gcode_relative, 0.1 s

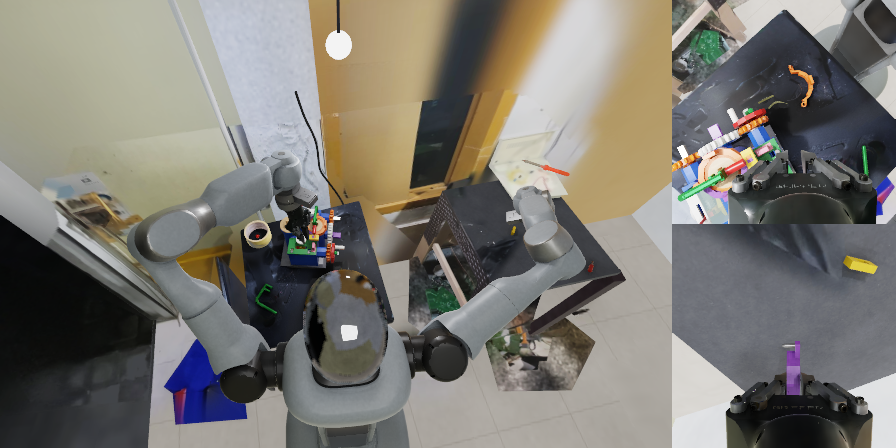R 412 -808 88, -10 -60 -80, 95 -29 9, 16. L 412 88 257, -13 -12 -98, -80 59 4, 16. Camera -173 16 1247, 54 -3 -84, -8 -100 -2

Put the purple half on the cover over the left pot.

T1 G91 G1 X0.0 Y0.0 Z0.0 A0.0 B0.0 C0.0 S0.0
T2 G91 G1 X-16.8 Y-23.7 Z14.0 A-2.8 B-1.5 C-6.4 S16.9
